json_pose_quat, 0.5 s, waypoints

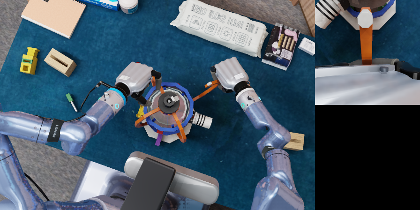R 542 -116 171, -24 22 -94, 69 72 -1, 9, tips -22 91 129, -27 119 129, -29 84 76, -47 87 73, -63 88 64. L 405 62 308, -18 -70 -69, 98 -11 -14, 41, tips 33 78 135, 38 138 133, 36 85 76, 53 87 71, 71 91 66. Camera 214 -22 1363, 16 6 -99, 35 -94 0
{"right": {"position": [0.542, -0.116, 0.171], "rotation": [0.157, -0.366, -0.915, -0.059], "gripper": 0.009, "thumb": [-0.022, 0.091, 0.129], "index": [-0.027, 0.119, 0.129], "middle": [-0.029, 0.084, 0.076], "ring": [-0.047, 0.087, 0.073], "little": [-0.063, 0.088, 0.064]}, "left": {"position": [0.405, 0.062, 0.308], "rotation": [0.208, 0.667, 0.633, -0.333], "gripper": 0.041, "thumb": [0.033, 0.078, 0.135], "index": [0.038, 0.138, 0.133], "middle": [0.036, 0.085, 0.076], "ring": [0.053, 0.087, 0.071], "little": [0.071, 0.091, 0.066]}}

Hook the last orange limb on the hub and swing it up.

{"right": {"position": [0.538, -0.112, 0.172], "rotation": [0.159, -0.368, -0.914, -0.060], "gripper": 0.000}, "left": {"position": [0.405, 0.063, 0.308], "rotation": [0.207, 0.666, 0.634, -0.334], "gripper": 0.048, "index": [0.038, 0.137, 0.133]}}
